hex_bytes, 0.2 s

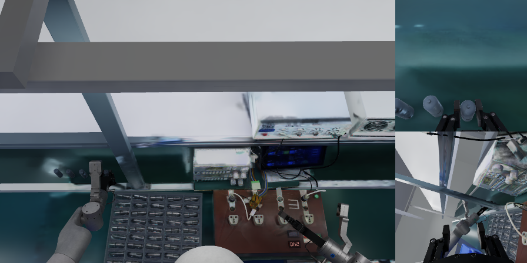R 283 1050 248, -79 -8 61, 15 93 32, 40. L -352 1295 474, -6 57 82, 100 0 7, 21. Camera 1351, 1 89 46, 100 -1 0

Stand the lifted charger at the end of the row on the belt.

8008008008008008006F27F57FF80A801808800E2F
